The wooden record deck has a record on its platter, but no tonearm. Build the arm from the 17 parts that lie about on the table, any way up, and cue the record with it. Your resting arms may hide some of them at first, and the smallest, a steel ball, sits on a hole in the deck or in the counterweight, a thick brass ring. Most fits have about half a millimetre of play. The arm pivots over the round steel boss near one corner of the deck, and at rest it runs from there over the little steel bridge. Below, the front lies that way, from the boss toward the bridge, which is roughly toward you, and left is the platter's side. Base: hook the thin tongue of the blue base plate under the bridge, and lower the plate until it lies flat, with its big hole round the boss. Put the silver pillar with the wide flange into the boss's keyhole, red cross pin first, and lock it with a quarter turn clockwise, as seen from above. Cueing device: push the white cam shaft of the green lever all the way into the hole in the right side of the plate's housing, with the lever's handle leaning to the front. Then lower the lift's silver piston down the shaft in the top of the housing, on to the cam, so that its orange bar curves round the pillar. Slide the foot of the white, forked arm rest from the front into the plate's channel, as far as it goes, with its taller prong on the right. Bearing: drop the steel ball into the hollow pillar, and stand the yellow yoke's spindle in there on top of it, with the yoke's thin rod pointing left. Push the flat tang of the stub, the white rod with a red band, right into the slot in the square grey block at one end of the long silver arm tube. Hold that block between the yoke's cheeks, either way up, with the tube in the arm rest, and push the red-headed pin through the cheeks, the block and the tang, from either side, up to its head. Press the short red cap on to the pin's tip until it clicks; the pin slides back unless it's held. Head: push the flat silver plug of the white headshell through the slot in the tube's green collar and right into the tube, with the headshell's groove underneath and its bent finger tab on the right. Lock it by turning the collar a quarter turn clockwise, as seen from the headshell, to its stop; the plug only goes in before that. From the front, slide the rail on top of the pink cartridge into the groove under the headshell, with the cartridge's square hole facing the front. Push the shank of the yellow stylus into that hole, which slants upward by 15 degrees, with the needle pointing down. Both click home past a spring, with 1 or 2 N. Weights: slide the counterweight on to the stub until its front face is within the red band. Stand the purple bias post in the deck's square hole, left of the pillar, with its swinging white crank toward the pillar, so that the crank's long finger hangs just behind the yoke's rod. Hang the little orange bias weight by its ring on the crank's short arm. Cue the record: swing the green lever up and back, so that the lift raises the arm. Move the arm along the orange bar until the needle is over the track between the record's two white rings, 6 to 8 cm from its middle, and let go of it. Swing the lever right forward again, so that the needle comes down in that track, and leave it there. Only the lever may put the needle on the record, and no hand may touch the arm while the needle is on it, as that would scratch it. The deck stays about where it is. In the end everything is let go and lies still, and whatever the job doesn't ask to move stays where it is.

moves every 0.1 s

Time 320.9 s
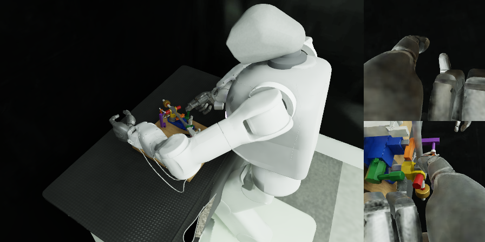C545 R514745511426529439519422440029e617674551 L433723478488515598415550482027e501671379

R509501494
R509502494
R509503494
R509504494
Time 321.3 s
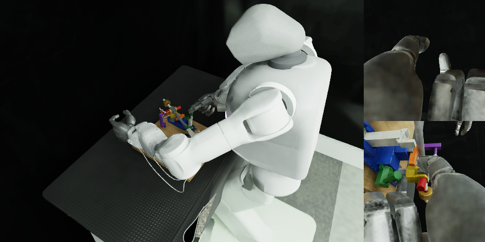C545 R517747508426529439519422440029e619675550 L433723478488515598415550482027e501671379

R508504494
R507505495
R506505496
R505505497
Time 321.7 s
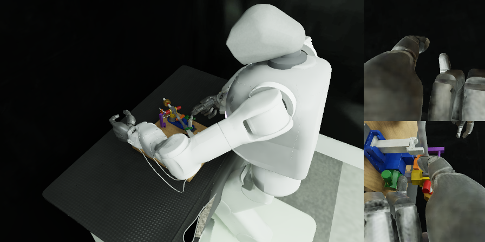C545 R520749506426529439519422440029e620675550 L433723478488515598415550482027e501671379

R504504497
R503504497
R503504497
R502500500
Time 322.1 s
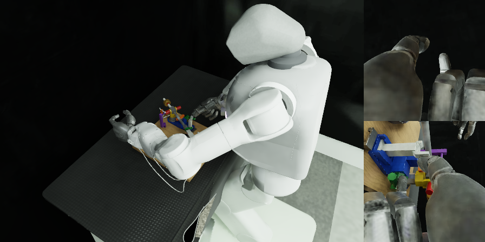C545 R522750505426528439519422440029e620676550 L433723478488515598415550482027e501671379

R500497502
R500498501
hold
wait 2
R507497505501500500500
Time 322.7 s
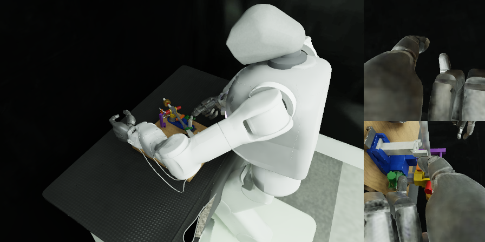C545 R522749506426529439519423440029e622675550 L433723478488515598415550482027e501671379

R513494511
R518489502498493501500
R521483490496486501500
R522479479494480500500
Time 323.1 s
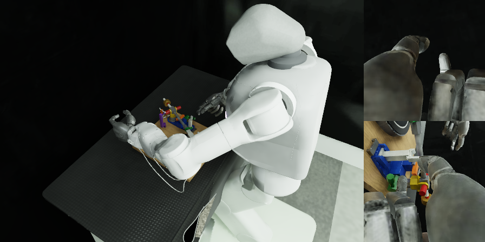C545 R530743503436525427529420447029e628669552 L433723478488515598415550482027e501671379

R521476471493475500500
R516481477495480500500
R511487484497487500500
R505494492499494500500
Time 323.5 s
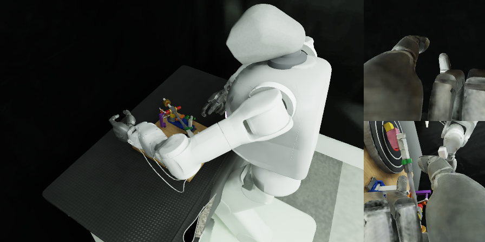C545 R537736494457520412541417461029e631665553 L433723478488515598415550482027e501671379

R501499499
hold
hold
R499507506499507499521
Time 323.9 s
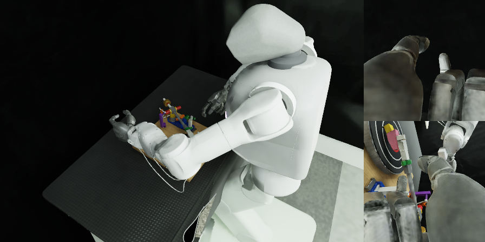C545 R537737495455520413540417461034e631665553 L433723478488515598415550482027e501671379

R498514511497514499521
R497523518495522499509
R495530523493529498500
R496531522493529497500
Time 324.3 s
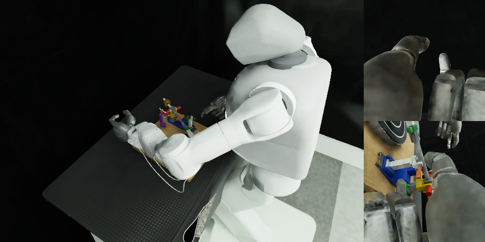C545 R534747504427515433523413456048e631671551 L433723478488515598415550482027e501671379

R497529521493527497500
R493519509496517498500
R489510497499507499500
R493503497
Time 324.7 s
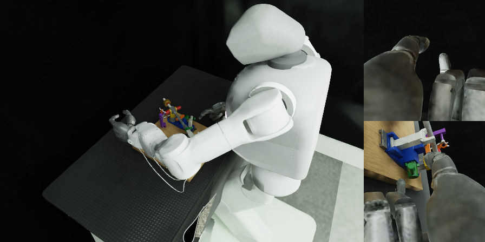C545 R531754507415514450511410457048e627678548 L433723478488515598415550482027e501671379

hold
hold
hold
R492501496
R483503491
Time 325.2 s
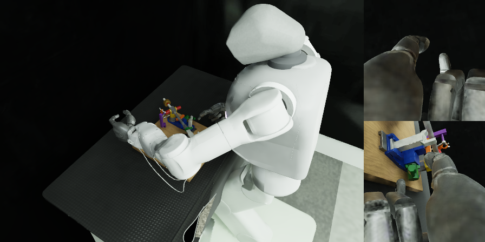C545 R529754506414514450511410457048e626679548 L433723478488515598415550482027e501671379

R484502490
R488501492
R493497497
R496493499
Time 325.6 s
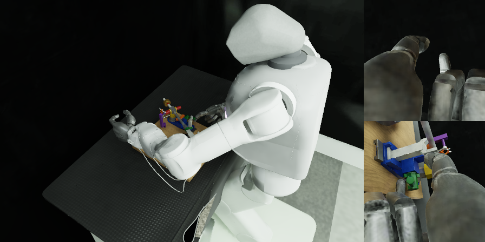C545 R524754503414513450511410457048e622681547 L433723478488515598415550482027e501671379

R497492501
R498491501
R498491501e506499500
R497491502e505499500
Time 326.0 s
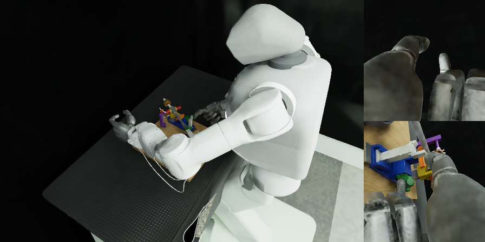C545 R523750504414513450511410457048e623680547 L433723478487515598415550482027e501671379

R498493502
R497492503
R496492503
R495493504
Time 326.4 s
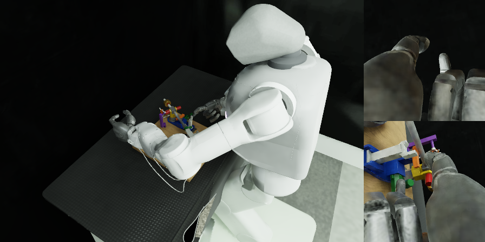C545 R522747505414514450511410457048e624679548 L433723478487515598415550482027e501671379

R494494504
R494494504
R494494504
R493495504
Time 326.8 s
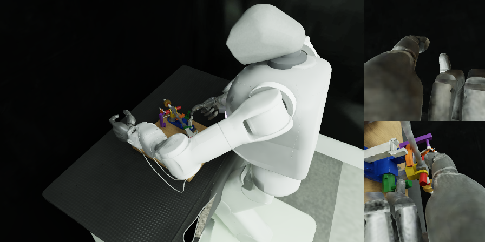C545 R519744506414514450511410457048e623678549 L433723478487515598415550482027e501671379

R493496505
R493497505
R493498504
R493498504
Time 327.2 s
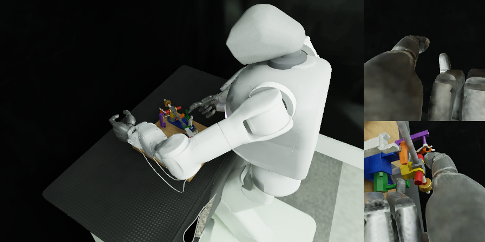C545 R516743509414514450511410457048e622677549 L433723478487515598415550482027e501671379

R494498503
R496499502
R496500502
R496500502
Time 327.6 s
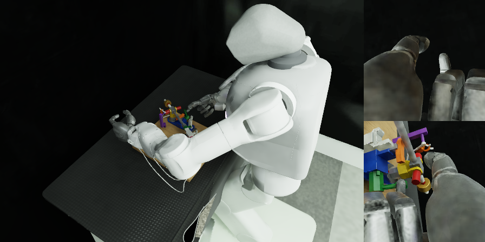C545 R514743510414514450511410457048e621677549 L433723478488515598415550482027e501671379

R496500502
R496500502
R499499501
R503498499
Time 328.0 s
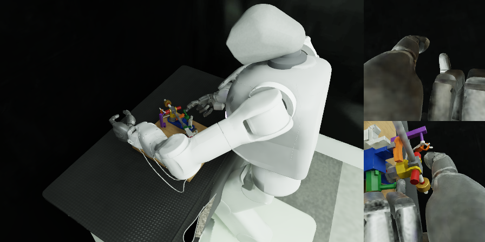C545 R513742510414514450511410457048e620677549 L433723478488515598415550482027e501671379

R503499499
hold
hold
hold
R507499504 L512503496499499495471
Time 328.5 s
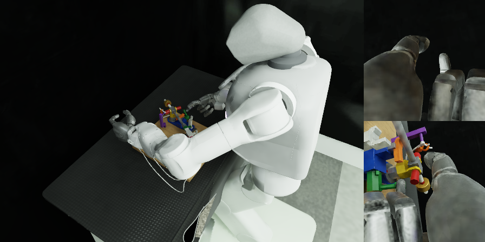C545 R515742510414514450511410457048e622676550 L434723478488515598416551481016e502670378

R515498508 L525506493499499490471
R519493514 L538509487498500484500
R520488518 L550512483497500478500
R516487517 L555514480495499475500
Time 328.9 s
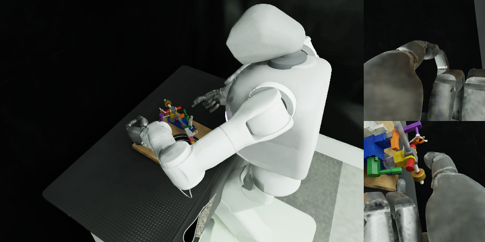C545 R522738516414513450511410457048e629671551 L453727473493522597434572479000e503667367

R511488514 L558515479493499473500
R505493507 L559514479493499471500
R501498502 L559514480492499470500
L560514481491500469500
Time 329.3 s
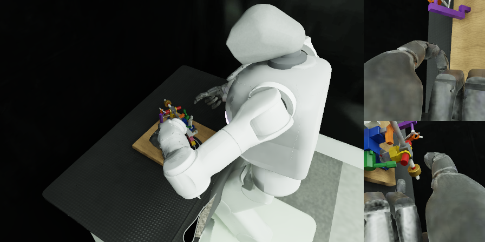C545 R524736519414514450511410457048e633668551 L479734464505534594472591469000e506661358

L560514481491499468500
L554513482491499470500
L549512484492499473500e497490499
L532509496495499483500e493494507
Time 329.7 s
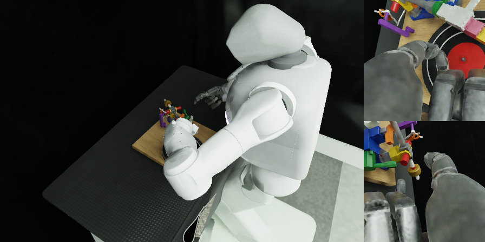C545 R524736519414514450511410457048e633668551 L502739458519540589511590457000e506658356

L514506507498500493500
L507504506
L502501501
hold
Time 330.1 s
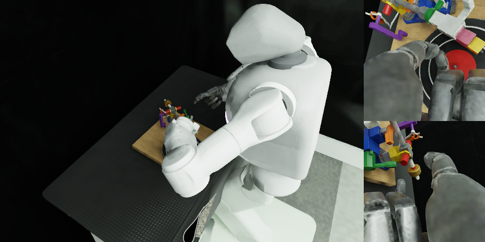C545 R524736519414514450511410457048e633668551 L505741459521541589515589456000e505659358

hold
L502504508
L504508516
L505507517
L504506513e492500515
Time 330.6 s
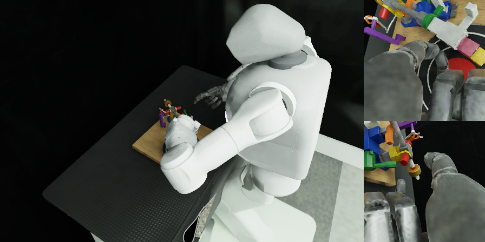C545 R524736519414514450511410457048e633668551 L506744465521541589515588456000e503662363

L506503509e493496512
L508499506
L509499504
L508500503
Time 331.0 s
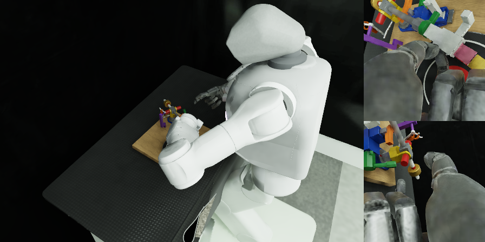C545 R524736519414514450511410457048e633668551 L509744467521541589515588456000e502662366

L507500503
L508500504e495495507
L508500504e495494508
L506499504
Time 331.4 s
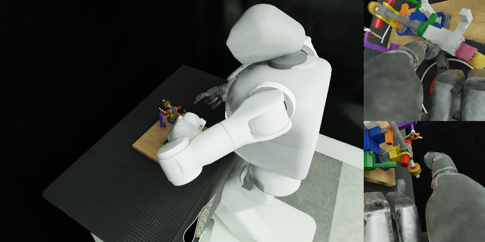C545 R524736519414514450511410457048e633668551 L512744469521541589515589456000e501661368

L502500501
L498500498
L498500498
hold
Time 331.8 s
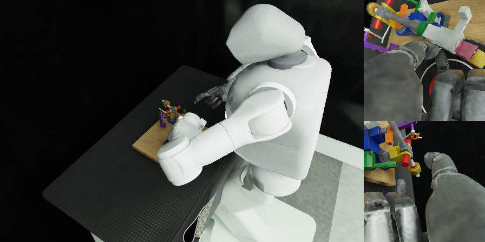C545 R524736519414514450511410457048e633668551 L512744468521541589515588456000e501661368

hold
hold
L499497494
L497494487
L496494485
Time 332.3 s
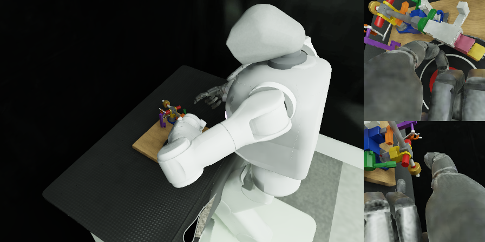C545 R524736519414514450511410457048e633668551 L512742465522541589515589456000e501659365

L496494486
L498496493
L499499498
hold
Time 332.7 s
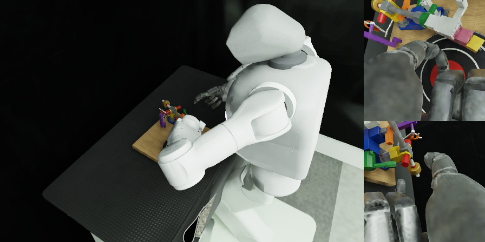C545 R524736519414514450511410457048e632668551 L511741462521541589515588456000e502657362

hold
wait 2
R493507503505496500481 L496497494
R486515506510492499481 L492494488
R480520507514489498494 L490494487
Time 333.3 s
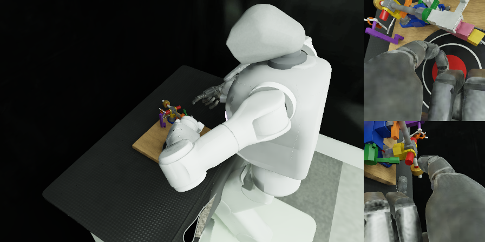C545 R520741521419520445514415448030e628670552 L509739459522541589515588456000e503655360

R476523508517486498500 L491495489
R479516500510491499500 L495497494
R483508493504496500500 L499499498e497493502
R492505495 Le497494504
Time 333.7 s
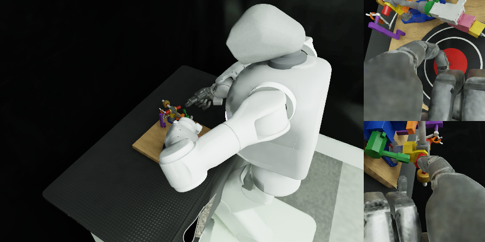C545 R513747521426529439519423439030e619673551 L507739456521541589515588456000e503652358

R498501498
hold
hold
hold
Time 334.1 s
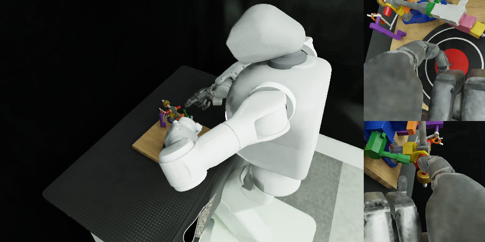C545 R512747521426530439519423439030e618673551 L507738457521541589515588456000e503651358

hold
R493503494
R486506489
R487505489
R490504491
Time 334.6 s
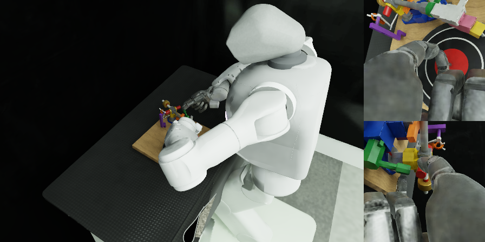C545 R508749517426530439519423439030e614675550 L507738457521541589515588456000e503651358

R497501493
R503497493
R506495495
R506495496
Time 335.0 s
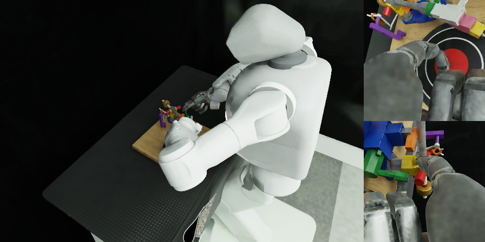C545 R509748514426529439519423439030e614675550 L507738457521541589515588456000e503651358

R506496497
R507496496
R507497496
R507498496
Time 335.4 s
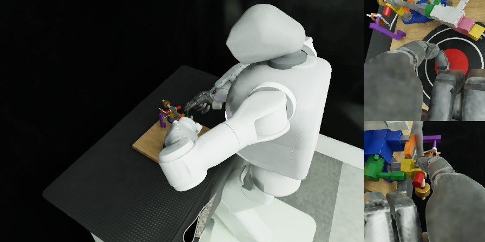C545 R511746512426529439519423439030e616674550 L507738457521541589515588456000e503651358

R507498496
R507499495
R508500495
R508501495
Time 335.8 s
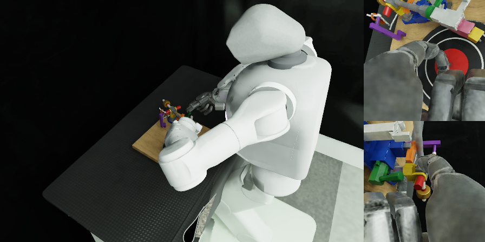C545 R515746510426530439519423439030e618674551 L507738457521541589515588456000e503651358

R507502496
R507502495
R504501497
hold
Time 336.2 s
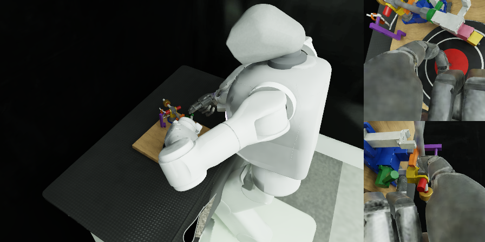C545 R517746508426530439519423439030e619674551 L507738457521541589515588456000e503651358

hold
hold
hold
hold
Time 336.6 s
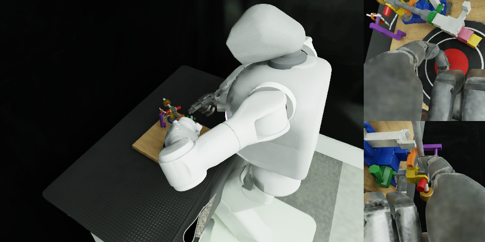C545 R517746508426530439519423439030e620674551 L507738457521541589515588456000e503651357

R508496509499500500505 L497492494500499500535
R515492517499500500505 L493483487500499500535
R519490522 L490479483500500500519
R521488523 L489478482
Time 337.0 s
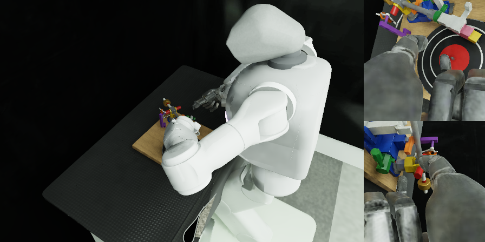C545 R522743514426529439519422440032e626670552 L505732452521540589515589456032e505647353

R518490521 L490481484
R515492517 L492484486
R509496509 L495491492e504489495
R502499503 L498498498e499493501
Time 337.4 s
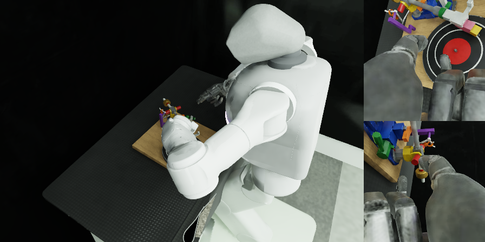C545 R529740521426529439519423440032e633665552 L502726447521541589515588456032e509642347

R500500499 L499499501
hold
hold
hold
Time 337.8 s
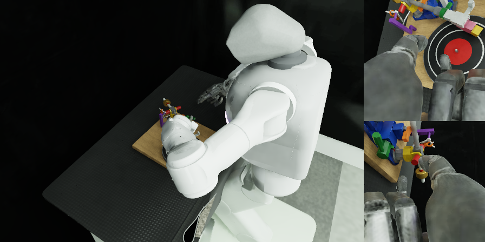C545 R529740521426529439519422440032e633665552 L502726447521540589515589456032e509641348

hold
hold
hold
hold
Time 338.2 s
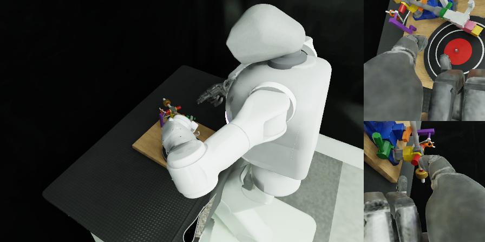C545 R529740521426529439519422440032e633665552 L502726447521540589515589456032e509641348

hold
hold
hold
hold
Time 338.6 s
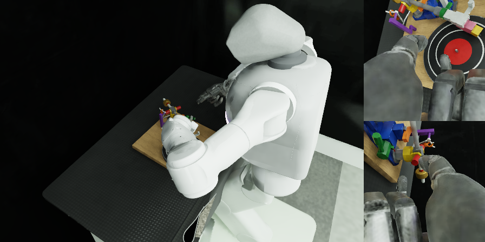C545 R529740521426529439519422440032e633665552 L502726447521540589515589456032e509641348

done
